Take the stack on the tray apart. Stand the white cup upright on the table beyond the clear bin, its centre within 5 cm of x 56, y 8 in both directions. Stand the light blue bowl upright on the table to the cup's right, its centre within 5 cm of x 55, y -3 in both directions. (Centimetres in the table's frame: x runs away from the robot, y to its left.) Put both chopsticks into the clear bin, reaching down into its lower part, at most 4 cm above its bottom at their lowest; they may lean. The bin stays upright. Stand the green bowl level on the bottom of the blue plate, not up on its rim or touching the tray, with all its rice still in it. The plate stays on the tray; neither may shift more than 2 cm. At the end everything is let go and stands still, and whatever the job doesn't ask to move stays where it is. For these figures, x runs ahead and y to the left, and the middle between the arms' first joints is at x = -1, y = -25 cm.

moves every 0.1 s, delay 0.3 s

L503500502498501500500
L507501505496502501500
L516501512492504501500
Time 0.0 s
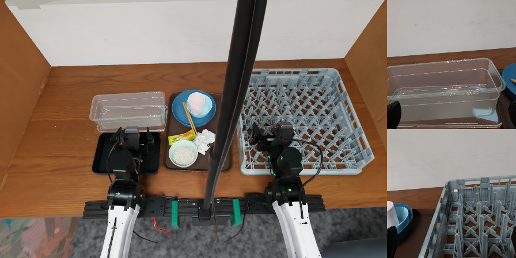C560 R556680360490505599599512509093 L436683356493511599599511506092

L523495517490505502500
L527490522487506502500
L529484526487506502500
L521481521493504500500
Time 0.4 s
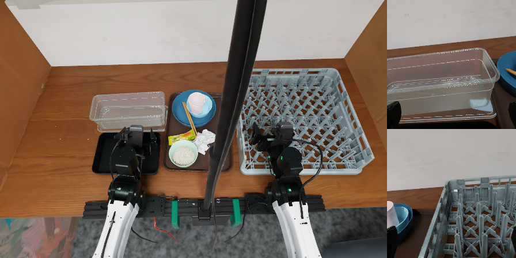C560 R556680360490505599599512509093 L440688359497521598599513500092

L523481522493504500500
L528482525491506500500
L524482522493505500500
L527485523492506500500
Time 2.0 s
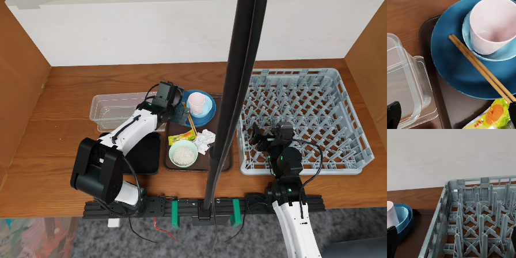C560 R556680360490505599599512509093 L471694384514579559593510465092

L525492517497506497500
L523493514497506498500
L523494516498506498500
L520494513498505499500
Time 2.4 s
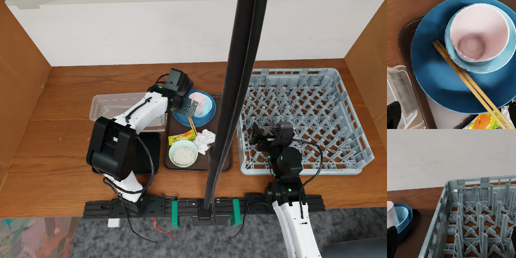C560 R556680360490505599599512509093 L478695390517586548591505459092

L518493512499505499500
L517493512500505499500
L516493511500505499500
L516494511500505499500
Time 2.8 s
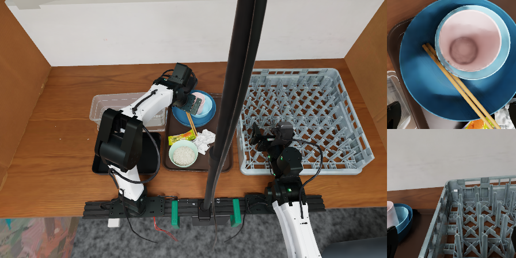C560 R556680360490505599599512509093 L482696393518589542590502457092

L516494511500505498500
L514494509501504498500
L511493507501504498500
L510492506502504499500
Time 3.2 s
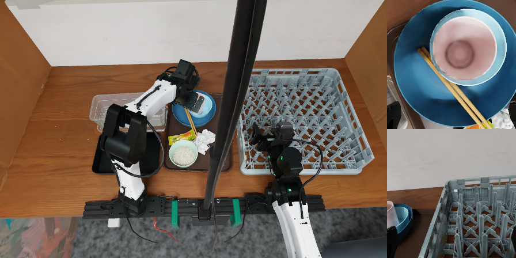C560 R556680360490505599599512509093 L485697395519590539589501455092

L510492506502503499500
L509492506502503499500
L509493506502503499500
L507494505502503499500
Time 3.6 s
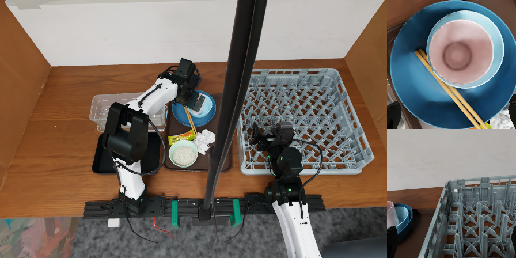C560 R556680360490505599599512509093 L486697395519590538589500454092

L504497502
L502499501
hold
hold
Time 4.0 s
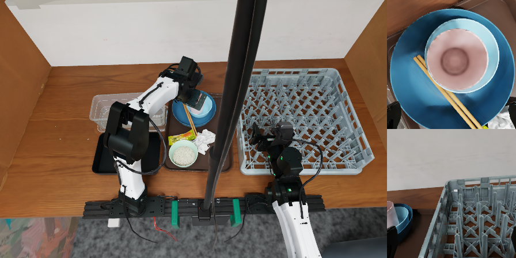C560 R556680360490505599599512509093 L487695397521590539588500453092

hold
L502504503
L504509506
L509521512
L512530516
L508524511
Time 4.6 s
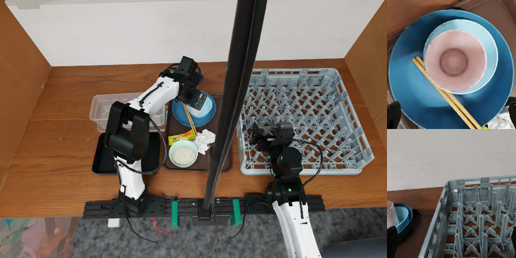C560 R556680360490505599599512509093 L488696397521590539588500452092

L506524510
L507523513
L507526513
L504527510
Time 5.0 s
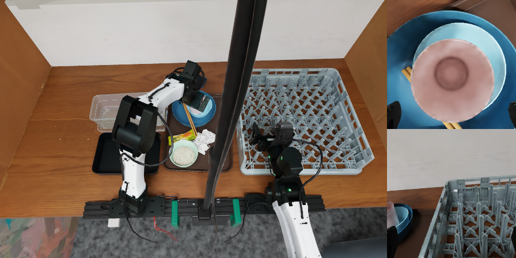C560 R556680360490505599599512509093 L491705401521590538587500451092

L502516507
L501506505
L501500505
L500499504
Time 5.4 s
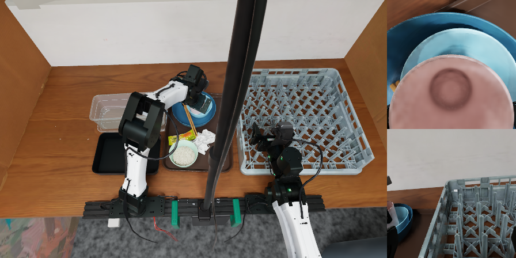C560 R556680360490505599599512509093 L493714405522590538587500450092

L500500503501498499495
L499501502501498500495
L499502502501498500490
L499502501500498500490
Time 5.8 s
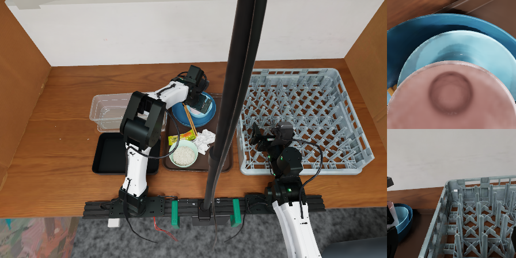C560 R556680360490505599599512509093 L494714405522590538587500450092

L498503500499499500490
L498503499499499500490
L501499501500499500490
L503495504501499500490
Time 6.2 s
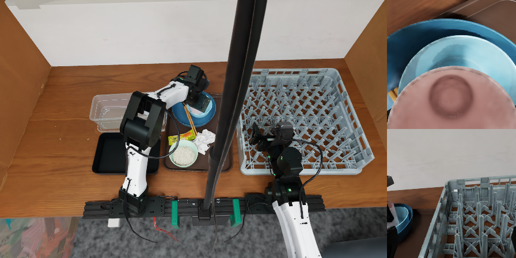C560 R556680360490505599599512509093 L494714406522589539587500451078

L505483506501500500495
L508471507501500500495
L506460507502500499495
L504455505502500499505
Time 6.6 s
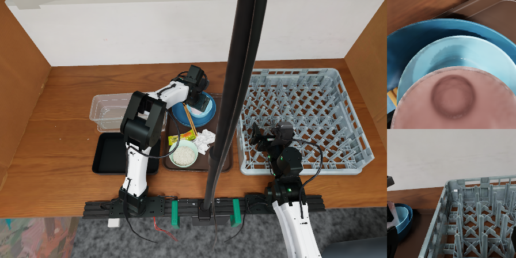C560 R556680360490505599599512509093 L494714406522590539587500451073

L501463502
L501468503
L501476503503500499500
L500481501
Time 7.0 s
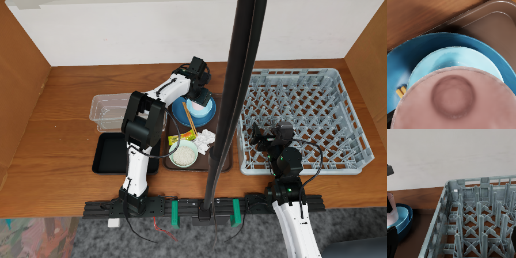C560 R556680360490505599599512509093 L496706407521591537587499451073

L500484501
L500485501
L500485501
L500485501
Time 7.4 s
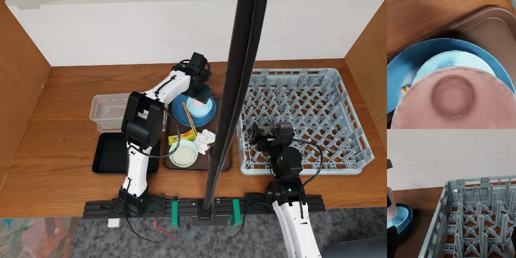C560 R556680360490505599599512509093 L496702408521590537587499451073

L500486501
L500487501
L500488501
L500490501
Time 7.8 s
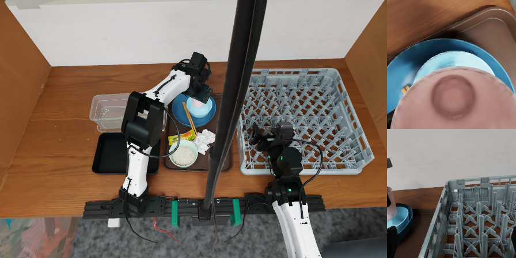C560 R556680360490505599599512509093 L496702408521590537587500451073

L500494500
hold
hold
L500502500
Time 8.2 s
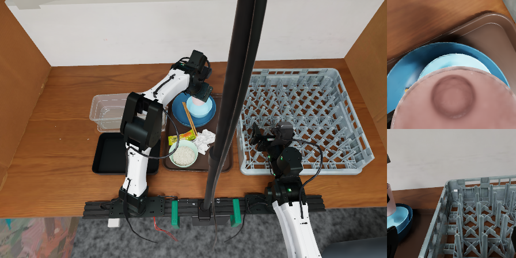C560 R556680360490505599599512509093 L496699408522590539587500451073

L500502500
L500502500
L500502500
L500502500
L500502500
L500502500
L500502500
L495500502499499500500
L491497505499498500500
L480491513500496500500
L471487520501494499500
L470489521500494500500
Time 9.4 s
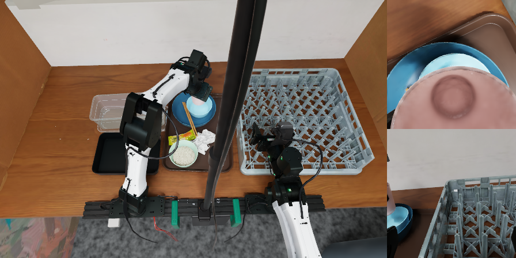C560 R556680360490505599599512509093 L496698408522590539587500451073

L466491521500493500500
L467493521500494500500
L462497522498493501500
L470502517498495501500
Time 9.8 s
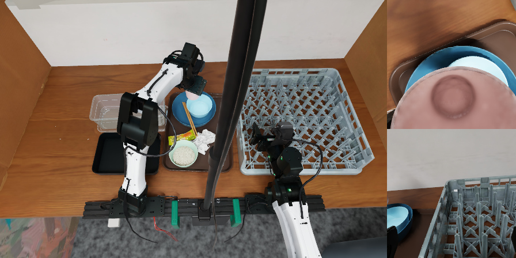C560 R556680360490505599599512509093 L489692412519589541590500457073

L470507518498496501500
L468511517497495501500
L460509520497494501500
L468510516497495501500
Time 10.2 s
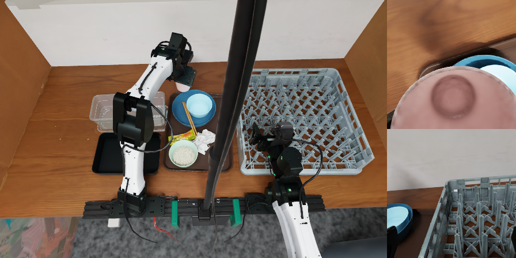C560 R556680360490505599599512509093 L478686418516588544594500465073

L468511515497495500500
L467513515497495500500
L459515517497493500500
L467516513496495500500
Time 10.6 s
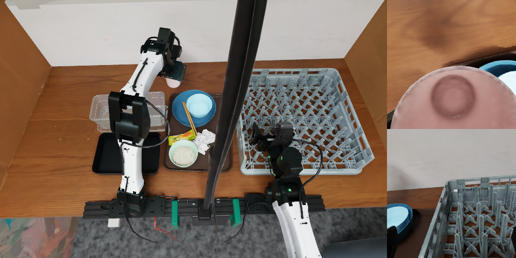C560 R556680360490505599599512509093 L468684422512588546596501472073

L467518512496495500500
L466519512497495500500
L459520514497494500500
L466519512497495500500
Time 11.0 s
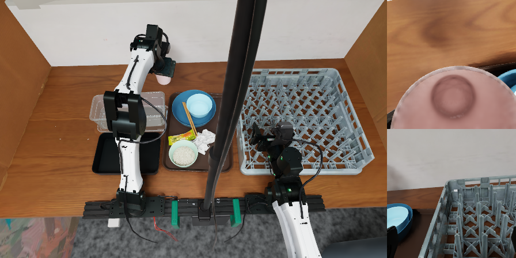C560 R556680360490505599599512509093 L457684426509588546598501480073

L466520511497495500500
L465522510497495499500
L458523512497493499500
L466522510497495499500
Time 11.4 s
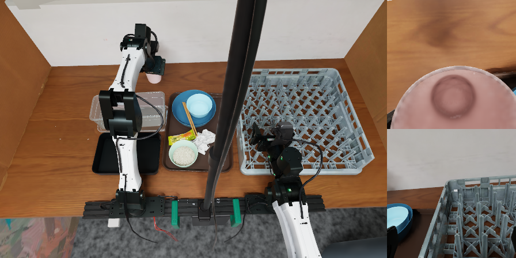C560 R556680360490505599599512509093 L446686429505588547599501488073

L467522510497495499500
L466522511498495499500
L459524512498493499500
L465523508497494499500
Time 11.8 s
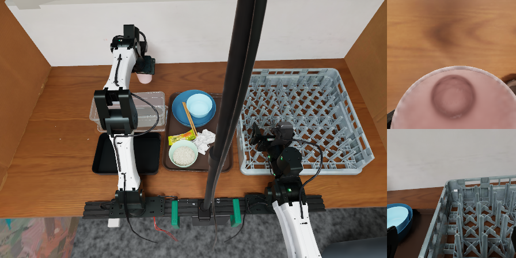C560 R556680360490505599599512509093 L434688431501589546600501496073

L465525509497494499500
L465526510498494499500
L459529511498492499500
L466527507497494499500
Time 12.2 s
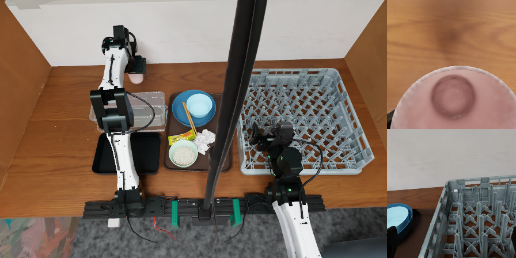C560 R556680360490505599599512509093 L424691434498589546600501504073

L473536506498495499500
L481542506498497499500
L484550502496497499500
L484555495493496498500
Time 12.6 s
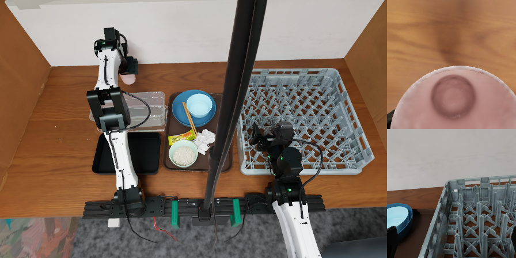C560 R556680360490505599599512509093 L414694435495589546599501510073

L486555493492497498500
L490550493493498498500
L492545493494498498500
L494542492494499498500
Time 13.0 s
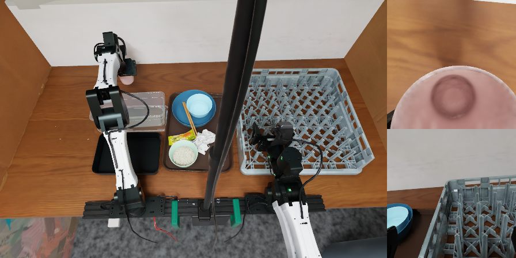C560 R556680360490505599599512509093 L410700439493587549599501512073

L494540492494499498500
L494538492494498498500
L493538492494498499500
L493539492494498499500
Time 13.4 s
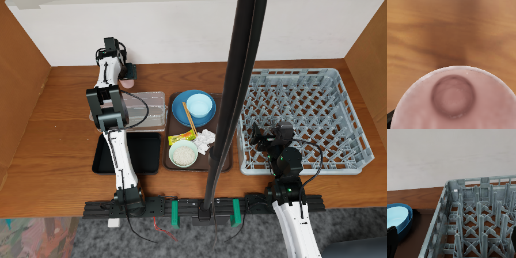C560 R556680360490505599599512509093 L410706439493587549599501513073

L494538492494499498500
L494536491493499498500
L494533491493499498500
L494531492494499498500
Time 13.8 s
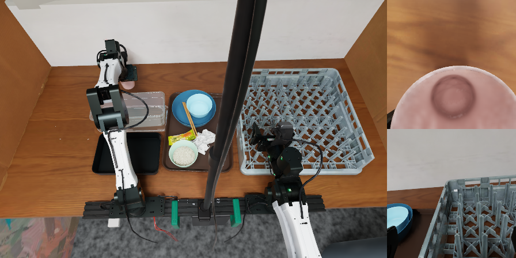C560 R556680360490505599599512509093 L410708439493587549599501513073

L494530492494498498500
L494529492494498498500
L494526492495499499500
L496517495497499499500
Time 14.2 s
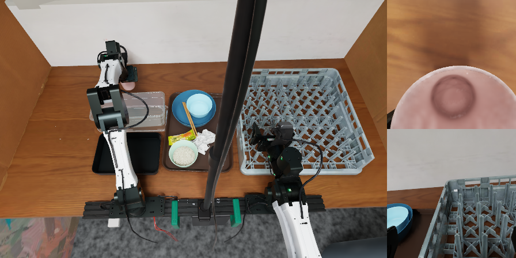C560 R556680360490505599599512509093 L409710439493587548599501513073

L499505498
L501498501
L501498501
L502498501
